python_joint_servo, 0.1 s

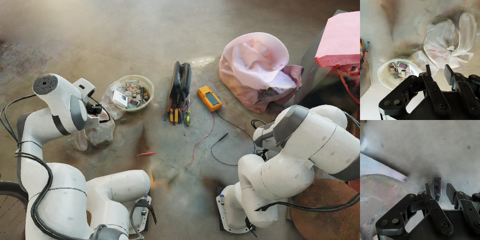R joints -87 0 46 -166 -20 147 -13, 179 -446 20, -34 6 -94, 20 98 0, 35. L joints 13 -53 13 -157 7 120 10, 315 407 335, 26 3 -97, -15 99 0, 31. Camera -120 32 1117, 46 -1 -89, -1 -100 1
right.servo_j([-1.519, 0.008, 0.797, -2.891, -0.357, 2.574, -0.218])
right.gripper.move(0.035)
left.servo_j([0.221, -0.924, 0.221, -2.746, 0.115, 2.091, 0.172])
left.gripper.move(0.031)

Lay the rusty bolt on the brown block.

right.servo_j([-1.519, 0.008, 0.797, -2.889, -0.354, 2.569, -0.222])
right.gripper.move(0.032)
